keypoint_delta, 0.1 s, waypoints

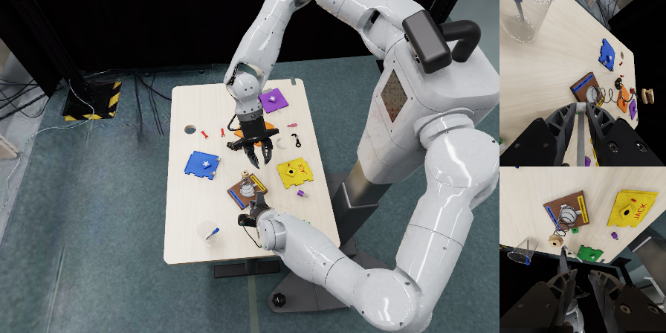R 36 862 511, 24 81 -54, 93 -2 37, 25. L 2 989 418, -30 74 60, -3 -63 77, 14. Camera 1071, 0 86 50, 100 0 0

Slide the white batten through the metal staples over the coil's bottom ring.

R500504504511494495501496496 L511486512494510485506493511
